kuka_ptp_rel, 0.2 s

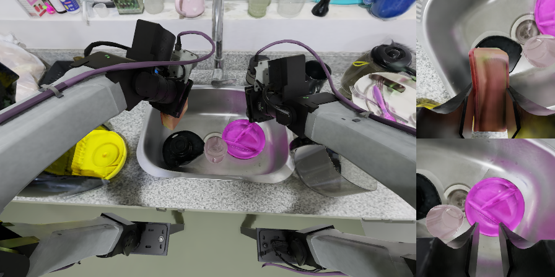R joints 16 87 55 -13 -3 -2, 374 -114 260, 66 24 -72, 33 -94 -2, 26. L joints -19 86 70 -39 -2 9, 349 124 308, 55 -15 -82, -42 -90 -12, 34. Camera 55 3 715, 43 4 -90, 5 -100 -2

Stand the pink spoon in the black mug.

R: PTP_REL {A1 -7.34, A2 -0.98, A3 7.42, A4 -9.49, A5 -2.22, A6 -2.52}
R: GRIP(26.0)
L: PTP_REL {A1 -7.44, A2 5.11, A3 1.82, A4 4.28, A5 -0.66, A6 5.65}
L: GRIP(27.6)
